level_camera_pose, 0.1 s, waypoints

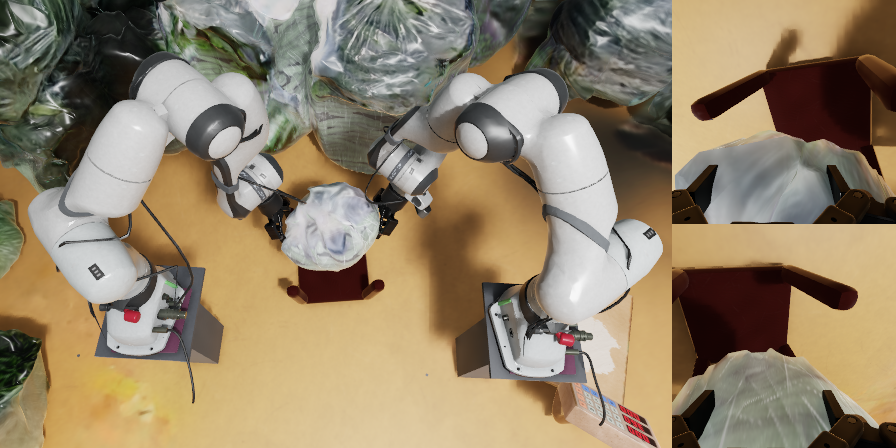R 124 1293 572, -43 84 -33, 13 -31 -94, 88. L -136 1306 564, 36 88 -29, 14 26 96, 88. Camera 1648, 1 91 41, 100 -1 0
R531823393457584467513469406088 L466827391536588471514526596088

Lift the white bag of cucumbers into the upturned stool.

R522824389452581465513467406088 L478827388541586469515527595088
